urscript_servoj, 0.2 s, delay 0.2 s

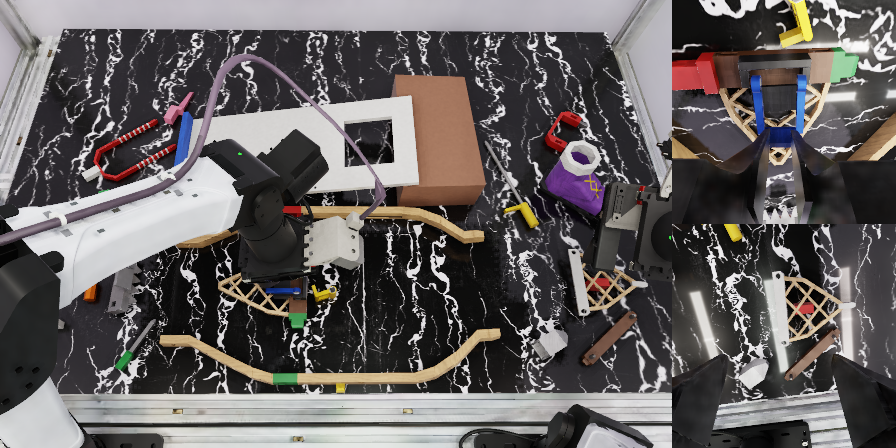R joints -24 63 55 -52 -9 -14, 230 -386 155, 51 -7 -86, -14 -99 0, 86. L joints -42 108 77 -54 13 47, 244 73 50, -9 -21 -97, -100 0 9, 16. Camera -10 -11 724, 45 -1 -89, 0 -100 1
servoj([-0.4211, 1.0993, 0.9615, -0.9064, -0.1611, -0.2439]) # right
rq_move(0) # right
servoj([-0.7397, 1.8888, 1.3366, -0.9489, 0.2295, 0.8185]) # left
rq_move(208) # left

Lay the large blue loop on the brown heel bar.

servoj([-0.7335, 1.8907, 1.3094, -0.9017, 0.2306, 0.8204]) # left
rq_move(255) # left
